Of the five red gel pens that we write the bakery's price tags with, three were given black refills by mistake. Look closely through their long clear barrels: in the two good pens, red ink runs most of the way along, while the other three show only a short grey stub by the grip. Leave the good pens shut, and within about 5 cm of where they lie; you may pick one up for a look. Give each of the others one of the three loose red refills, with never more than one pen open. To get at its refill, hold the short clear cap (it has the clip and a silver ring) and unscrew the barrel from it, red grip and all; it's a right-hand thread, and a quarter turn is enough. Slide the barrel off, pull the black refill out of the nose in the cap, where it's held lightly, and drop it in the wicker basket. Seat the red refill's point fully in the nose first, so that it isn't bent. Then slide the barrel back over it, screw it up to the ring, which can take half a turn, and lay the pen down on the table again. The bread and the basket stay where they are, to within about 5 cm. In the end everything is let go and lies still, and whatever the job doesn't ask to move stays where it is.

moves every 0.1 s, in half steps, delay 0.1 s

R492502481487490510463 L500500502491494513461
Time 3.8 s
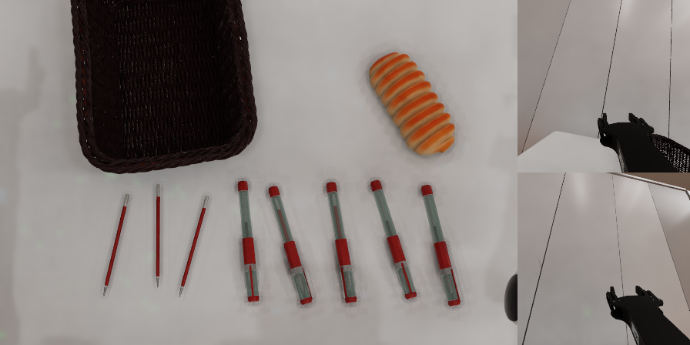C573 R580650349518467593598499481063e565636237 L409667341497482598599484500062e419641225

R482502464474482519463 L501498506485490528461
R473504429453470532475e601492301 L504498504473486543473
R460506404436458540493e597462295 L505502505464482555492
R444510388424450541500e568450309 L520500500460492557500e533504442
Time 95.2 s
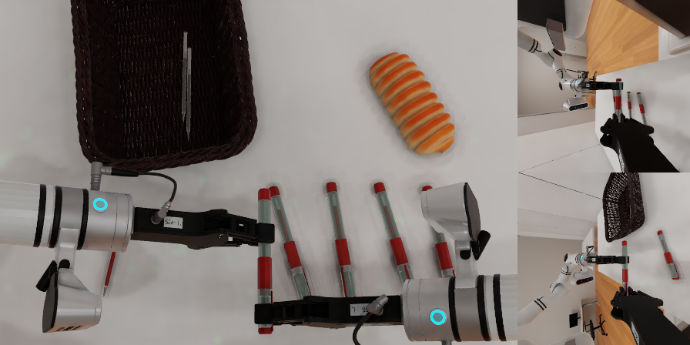C573 R493679269408539501539592499013e593626226 L495679289592539500461592500012e401626244

R500500500503498473490 L498498500501500526490
R500502500502500466490 L498500502502502534490
R502500502505496461490 L498496504504504538490
R502500502505496459490 L500496504505504540490
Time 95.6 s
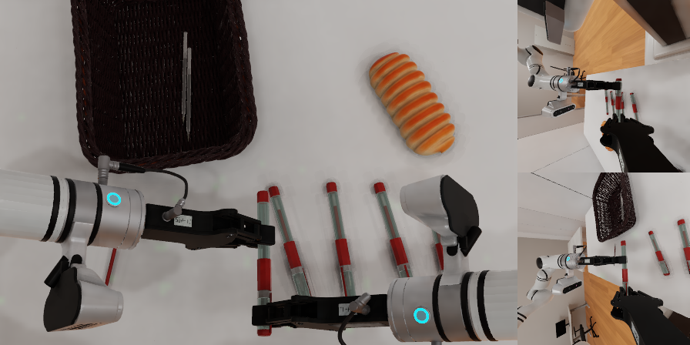C573 R492680268417556500556582496013e597618233 L495680289582557499443582497012e397619248

R503500506509494459490 L501492506507504539490
R502500504509492459490 L501492506507504539490
R503500506507494459490 L501494508507506541490
R502500504505494459490 L501496506505506542490
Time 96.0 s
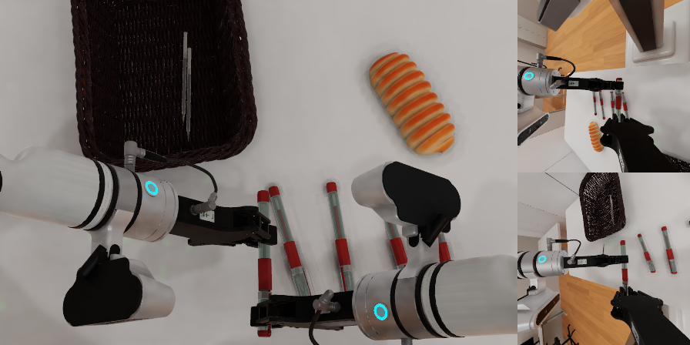C573 R493680268438578500578562496013e594607252 L495680289563578499422563497012e399604262

R500500502504494461490 L498496504505506540490e567450559
R500500502504496463490 L498496504504506538490e572458550
R500502502503496471490 L502498500503504528490
R500502504501496478490 L502498502502502520490
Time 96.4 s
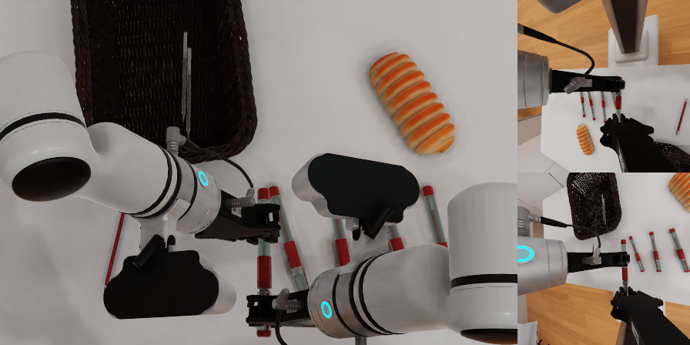C573 R493680268460592500592540498013e580602266 L494680290540592500408540499012e411594273

R500500502501498488490 L502498500501502510490
hold
hold
hold
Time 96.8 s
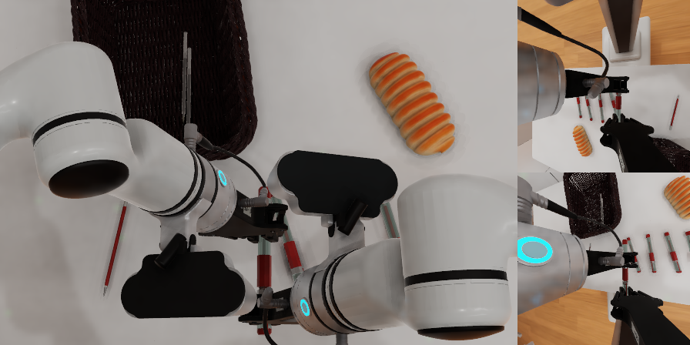C573 R493680269467594500594533500013e574600270 L494680290533594500406533501012e416591276

hold
L501500510
L500500520
R500500500500500504490 L501500542
R500500500501500506490 L501500558
R502500500500502514490 L500500572
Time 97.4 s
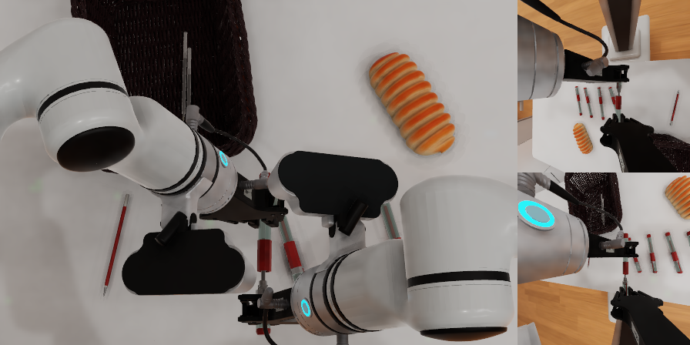C573 R493680269465594500594535500013e575601269 L494680296534594500406534502012e418592277

R500500500500500520490 L501500576
R502500500499502526490 L500500572
R500498502500502532490 L502498566
R502498502498504534490 L483500530499498508490
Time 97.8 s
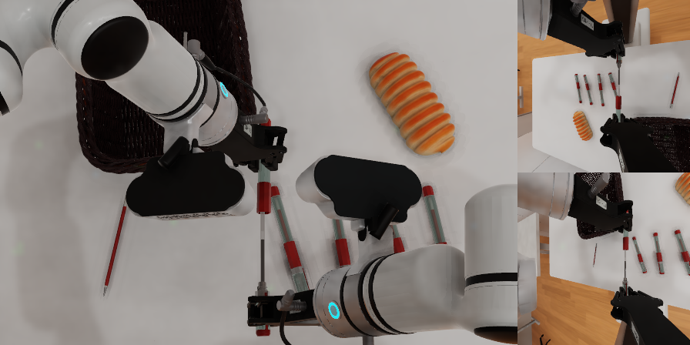C573 R493680268451587500587549502013e585604262 L494680311534594500406534502012e424592278

R502500502498504534490 L463500494500498514490
R502500504497506527490 L429502448499500524490
R504502504496506521490 L404500423500500532490
R502500504500504514490 L403524413500504534490
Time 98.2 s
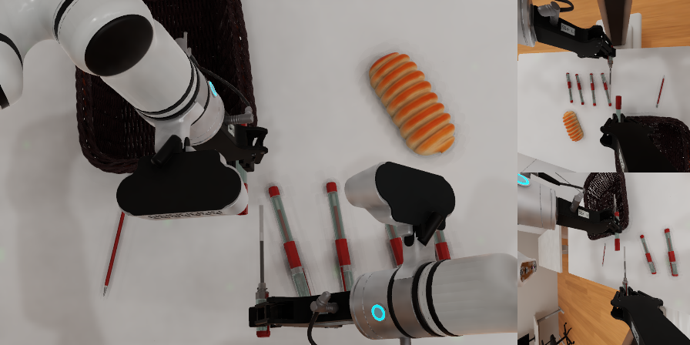C573 R492680268434575500575566501013e596608250 L485680306521598500402521499012e424590278

R504502504499504510490 L410544420502504532490
L434582437501502522490
L455610459500502514490
L481614476499500506490
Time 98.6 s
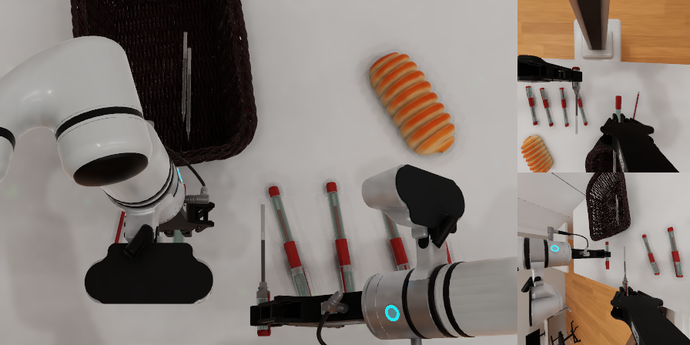C573 R493680268429571500571571500013e598609246 L469692292502600500400502500012e420591277

L496604486e516576482
L501572494
L499546492
L500520498500500500514
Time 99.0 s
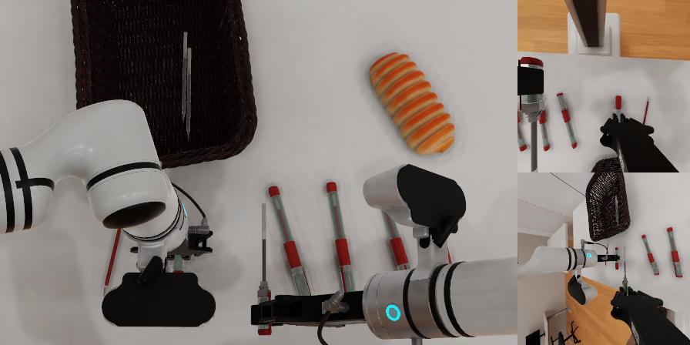C573 R493680269429571501571571500013e598609246 L468710290500600500400500500012e423602275

L498510498500500500512
L498504500500500500510
hold
hold
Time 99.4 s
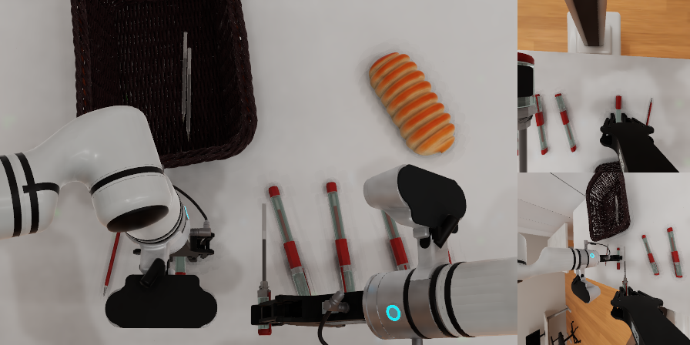C573 R493680269429571501571571500013e598609246 L468712290501600500400500500022e423603274

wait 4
L500470500
L500438500
L501396506
L499370506
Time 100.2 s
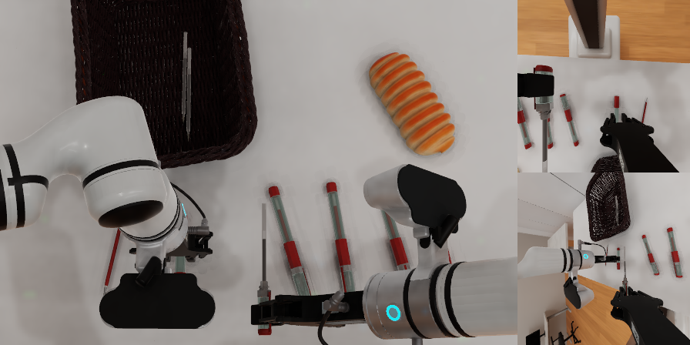C573 R493680269429571501571571500013e598609246 L468704289501600499400501500022e421599275

L511364507502502484500
L521370506503500471500
L530408502501498454500
L546438499501498437500
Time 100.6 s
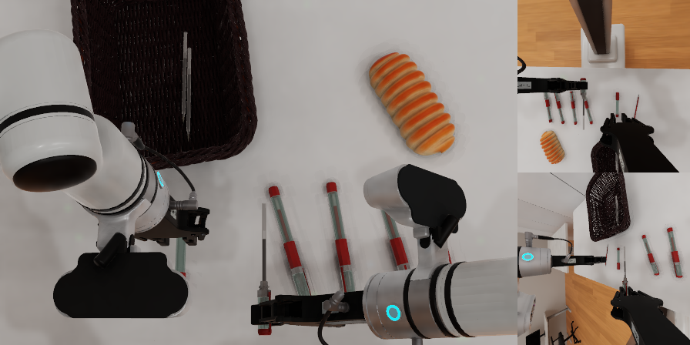C573 R493680269429571501571571500013e598609246 L473678289516599500401517502022e410587274

L550474496498494430500
L560494495498494428500
L562522495495492442500
L568536494493494459500
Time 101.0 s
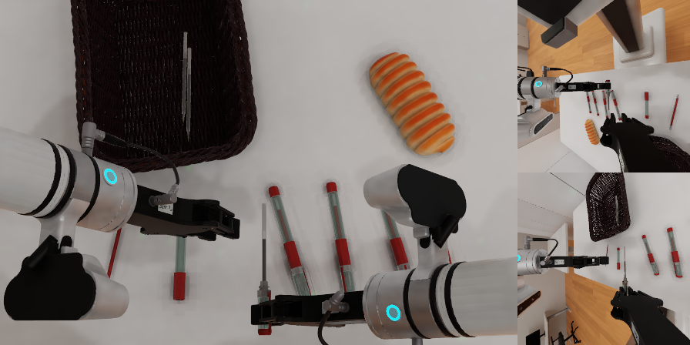C573 R493680269429571501571571500013e598609246 L485673289560580500420560504022e393597260

L558536493495496478500
L544532497497496492500
L524516497
L510504499
